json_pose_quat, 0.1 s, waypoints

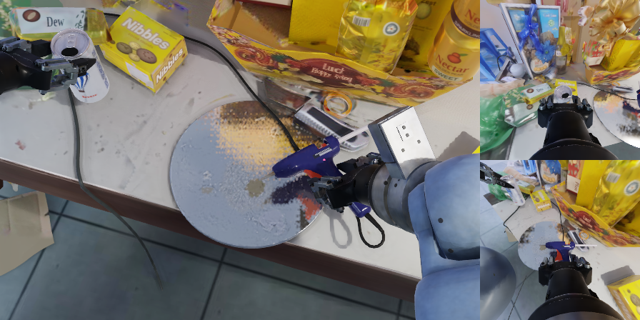R 465 -375 64, 40 39 -83, 70 -72 0, 47. L 523 11 136, 77 -17 -62, -22 -98 0, 58. Camera 146 -347 710, 43 13 -89, 27 -96 -1
{"right": {"position": [0.465, -0.375, 0.064], "rotation": [0.112, -0.885, -0.360, -0.272], "gripper": 0.047}, "left": {"position": [0.523, 0.011, 0.136], "rotation": [0.049, 0.894, -0.100, 0.434], "gripper": 0.058}}

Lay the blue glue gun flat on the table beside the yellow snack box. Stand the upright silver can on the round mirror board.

{"right": {"position": [0.460, -0.400, 0.065], "rotation": [0.113, -0.885, -0.358, -0.275], "gripper": 0.037}, "left": {"position": [0.516, -0.030, 0.137], "rotation": [0.048, 0.894, -0.100, 0.433], "gripper": 0.046}}
